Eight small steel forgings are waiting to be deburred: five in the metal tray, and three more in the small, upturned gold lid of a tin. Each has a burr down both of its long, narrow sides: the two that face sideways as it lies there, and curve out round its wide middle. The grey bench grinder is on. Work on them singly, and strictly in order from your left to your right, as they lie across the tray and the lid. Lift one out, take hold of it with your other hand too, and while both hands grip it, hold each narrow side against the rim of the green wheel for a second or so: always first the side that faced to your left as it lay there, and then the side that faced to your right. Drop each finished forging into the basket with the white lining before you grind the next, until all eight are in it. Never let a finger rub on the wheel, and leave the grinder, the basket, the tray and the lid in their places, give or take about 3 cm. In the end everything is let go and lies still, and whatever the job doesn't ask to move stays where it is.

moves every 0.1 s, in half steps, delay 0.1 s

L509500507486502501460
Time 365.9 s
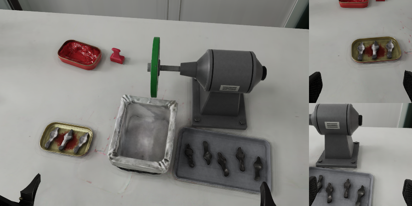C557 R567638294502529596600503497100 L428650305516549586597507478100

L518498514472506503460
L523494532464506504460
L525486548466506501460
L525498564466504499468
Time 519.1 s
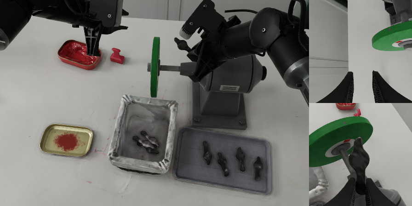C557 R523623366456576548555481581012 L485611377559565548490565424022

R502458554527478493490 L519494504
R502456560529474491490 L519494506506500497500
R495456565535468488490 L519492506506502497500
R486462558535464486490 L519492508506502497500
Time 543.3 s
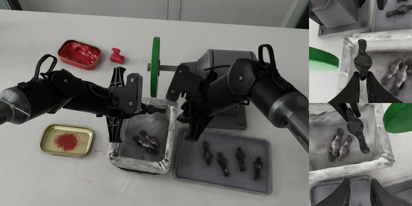C557 R518645336460589522537494593023 L494648342563573527497537407008

R528560441472546485500 L496492446489492529493
R532560444472548485500 L489492449490486537493
R535560448474548487500 L481494472498476538493
R537560452476548486500 L475500493504470538493
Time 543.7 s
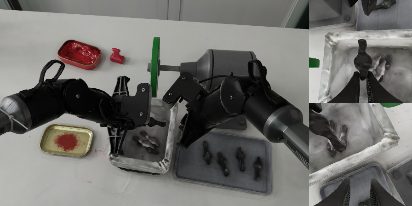C557 R521650333470592525560498580023 L494647333549584524494531405008

R539560454479548488500 L478512516513464533493
R542562456479548488500 L479524532521462528493
R544562457481548490500 L487548533518472520493
R542558459481546490500 L495568529513482513493
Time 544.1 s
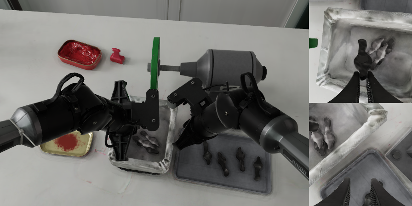C557 R525655331479594528580500561023 L490649333527589537505537407008

R536550460483534490500 L500562518509492505493
R536550460485534489500 L501560508
R538554460485536489500 L502552504
R536552460483532492500 L504542502
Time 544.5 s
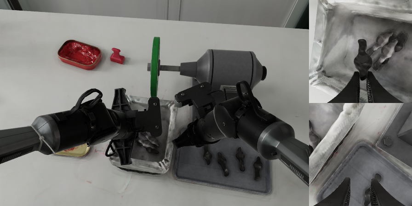C557 R528658331485594531591500542023 L489658335521588543510541410008

R538552460483532492500 L504528502
R538552460485528491500 L504516504
R538554460485528491500 L504512504
R534550460483522490500 L504512502
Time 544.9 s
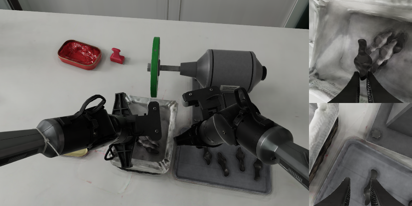C557 R531661331489594533597502526023 L489661335522588543510542410008

R532548461483520490500 L502512502498502502517
R532550459483520490500 L502512502498502502517
R534552456485522491500 L502508502500502500512
R534552456485524491500 L502504504
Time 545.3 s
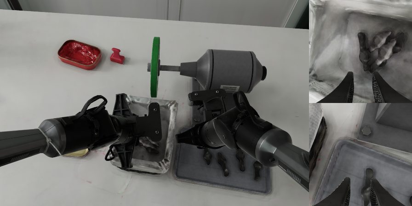C557 R533663331492594535599503514023 L489662335521588543509542410023

R530548457483516490500
R526542459483508490500
R522538460483502488500
R522538460483502488500
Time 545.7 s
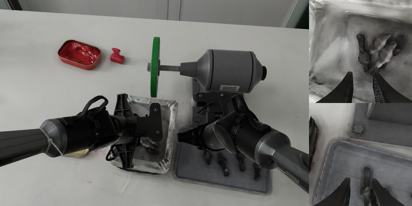C557 R534664331494593535600504506023 L490662336522588543509542410023

R522538458483502488500
R522536458483500488500
R520530464485500489500
R515520474489500493500
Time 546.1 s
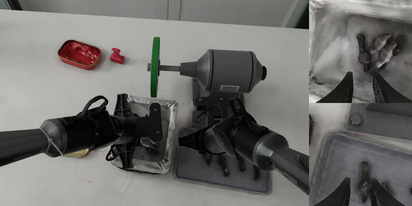C557 R535667328497595532600502506023 L490663336522588543509542410023

R509510487496500496500
R504504496
hold
hold
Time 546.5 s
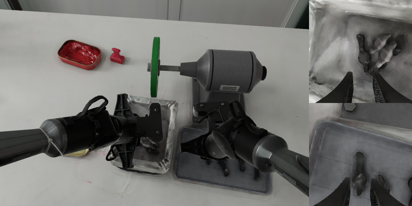C557 R536669326499596529600499506023 L490663336522588543509542410023

hold
hold
hold
hold
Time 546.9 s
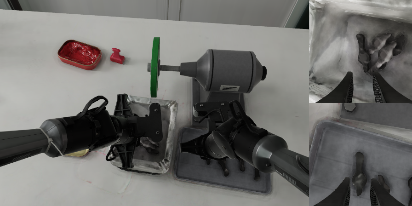C557 R536669326499596529600499506023 L490663336522588543509542410023

hold
hold
hold
hold
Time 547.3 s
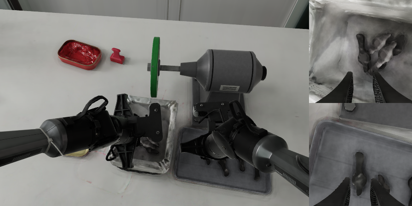C557 R537669325499596529600499506023 L490663336522588543509542410023

hold
hold
hold
hold
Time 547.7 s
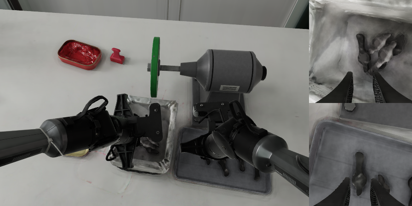C557 R537669325499596529600499506023 L490663336522588543509542410023

hold
hold
hold
hold
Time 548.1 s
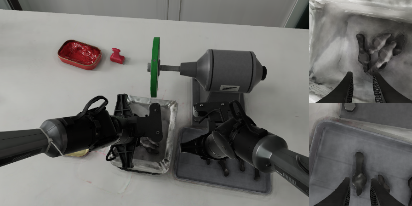C557 R537669325499596529600499506023 L490663336522588543509542410023

hold
hold
hold
hold
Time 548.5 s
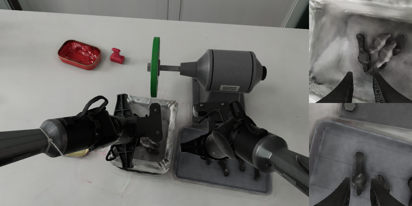C557 R537669325499596529600499506023 L490663336522588543509542410023

hold
hold
hold
hold
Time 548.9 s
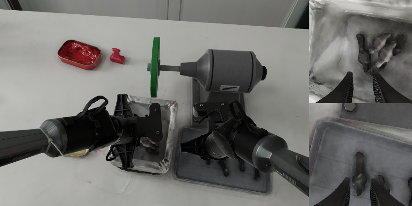C557 R536669326499596529600499506023 L490663336522588543509542410023

hold
hold
hold
hold
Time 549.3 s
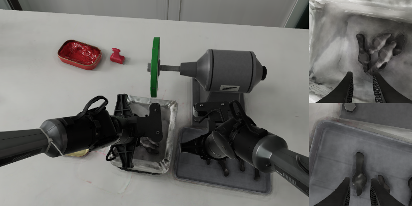C557 R536669326499596529600499506023 L490663336522588543509542410023

hold
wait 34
R497510514 L500496500
R497522528 L502492500
R494528537500498500500 L502488502
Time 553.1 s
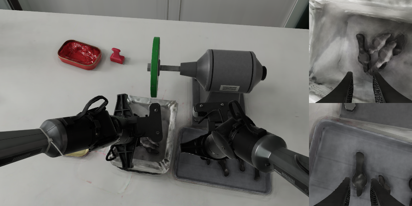C557 R536670326499596528600499506023 L490663336522588543509542410023

R494526543 L502484504
R498522536 L502480504
R499518528 L504476504
R498514522 L505472506
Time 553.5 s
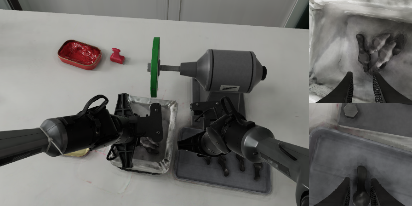C557 R535676330499596527600499507023 L490662336522588542508542409023

R500510520 L505470506
R500508520 L505466506
R500508520 L505464506
R502506518 L503464506
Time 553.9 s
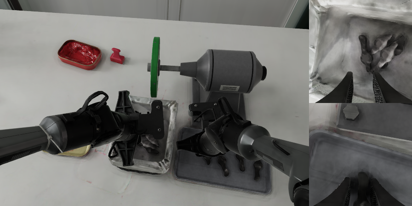C557 R535678331498596527600499508023 L490660336522588542507541409023

R503504512 L503464506500498498500
R503504510500500500477 L501464506
R503504508500500500477 L501462506498498498500
R505506506500500498490 L499462506
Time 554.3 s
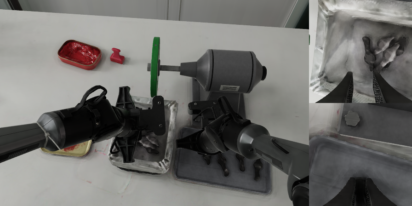C557 R535678332498596529600500508011 L491657337522588541507541409023

R505504506500500498490 L499464506496498496500
R501490510504500502490 L499466506
R499478512508500503490 L499466506496500496500
R499472512508500503490 L499466506495500494500
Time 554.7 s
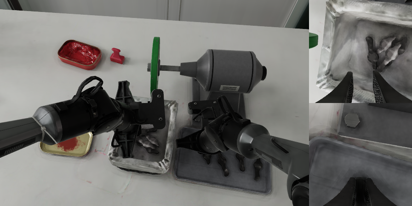C557 R535678333498596529600500508011 L491654337522589539508539408023

R497470512508500503490 L499466506495502494500
R497450512508502503490 L498466504493502495500
R497434512507506505490 L498466504493502495500
R489424515505518512490 L500466504495502492500
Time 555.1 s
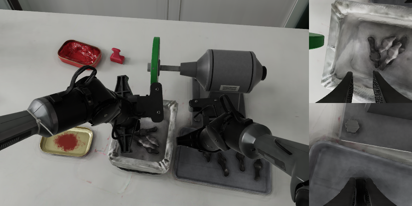C557 R535675334497595531600500508011 L490651338524590536507535407023

R484424516504530518490 L500468504495502492500
R478434516500540522490 L500468504495504492500
R475442515501544526490 L500468504495504492500
R473446513499544526490 L502468504495504492500
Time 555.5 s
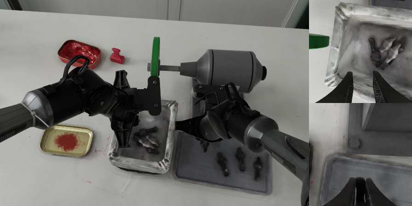C557 R533667337495594533599508492011 L490648339527591532506532405023

R471448511499544526490 L502468504497504490500
R469448511499544526490 L502468504497504490500
R469448511499544528490 L502470504497504492500
R469450509497542528490 L504470502497504492500
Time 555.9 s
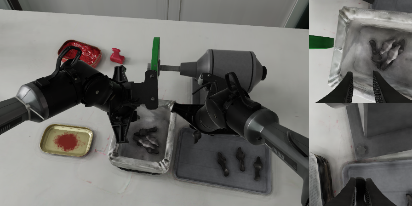C557 R529661340492594533593520468011 L490646340531591529505529404023

R469450507497542526490 L504470502497504492500
R466452505495542527490 L504472502497504492500
R466456505493542527490 L504472502499504492500
R466460505491542527490 L504472502499504492500
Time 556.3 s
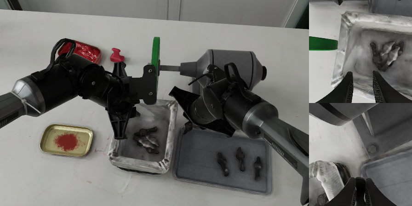C557 R525656342487593534579530446011 L491644341534590527504527404023

R466466503489542527490 L504472502499504492500
R466470501489540525490 L504472502499504492500
R464472500487540526490 L504472500499502492500
R464474500485540526490 L504472500499502492500
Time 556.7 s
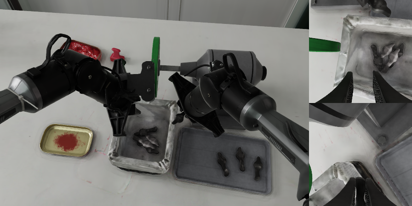C557 R520652343483593533559536428011 L491643341537589526503527404023

R464474500485540526490 L504472500499502494500
R464476498483540526490 L504472500499504494500
R464476498482540524490 L504472500499504494500
R471482495488526517490 L504476500499502494500
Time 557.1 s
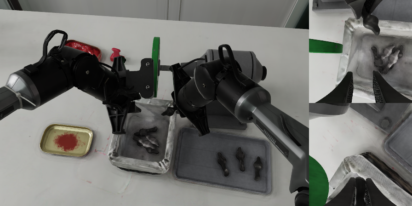C557 R515649345478593530536536414011 L491641342539589525502526403023

R473482495488524515490 L504478500
R475482494489522515490 L504478498501502494500
R473482495488524515490 L502478498
R479484494491516511490 L502480498
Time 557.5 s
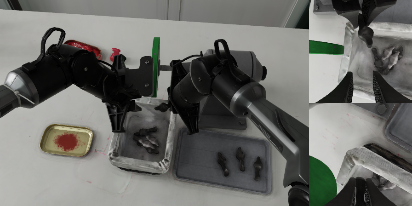C557 R512649345476593527520532408011 L492640342541588524502526403023

R479484494491514511490 L502480498
R479484494491516511490 L502480498
R475482494489520513490 L502480500
R477482492489518513490 L502482500500502496500
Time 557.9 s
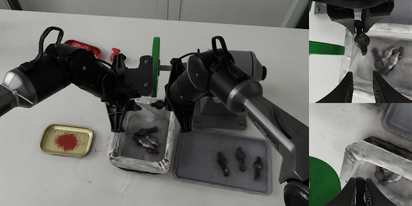C557 R510648346474593526509529405011 L492639342541588524501526403023

R483484492493510509490 L502484500
R487486491496504504490 L502486498
R489486493 L502488498
R491486493 L502490500
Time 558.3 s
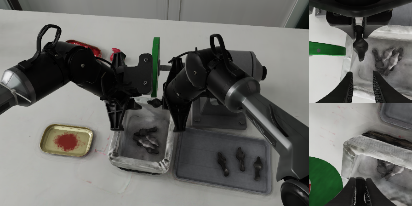C557 R508647346472593524502526403011 L492638342542587524501526403023

R493488493 L502492500
R493488493 L500496500
R493488495
R496488496
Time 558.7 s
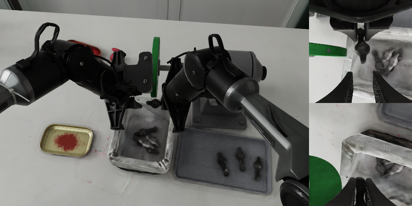C557 R508647345472593524502525403011 L492637342543587524501526403023

R498490498
R500492500
R500494500
R500496500
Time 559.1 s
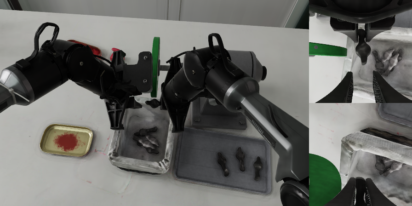C557 R507647345472593523502525403011 L492637342543587524501526403023

hold
hold
hold
hold
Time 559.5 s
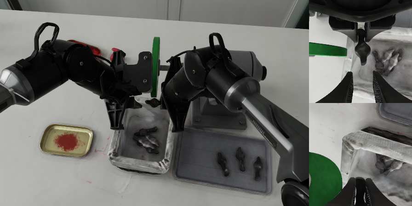C557 R507646345472593524502525403011 L492637342543587524501526403023

hold
hold
hold
hold
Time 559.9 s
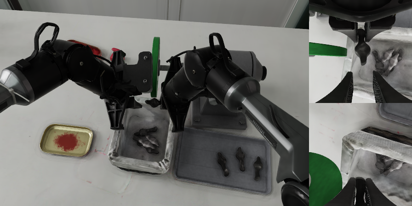C557 R507646345472593524502525403011 L492637342543587524501526403023

hold
hold
hold
hold
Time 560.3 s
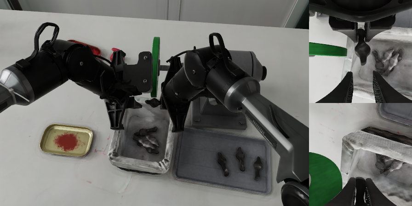C557 R507646345472593524502525403011 L492637342543587524501526403023

hold
hold
hold
hold
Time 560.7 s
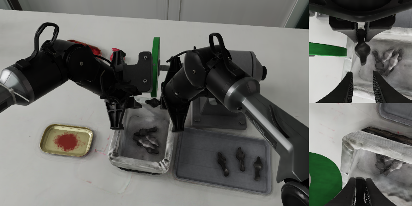C557 R507646345472593524502525403011 L492637342543587524501526403023

hold
hold
hold
hold
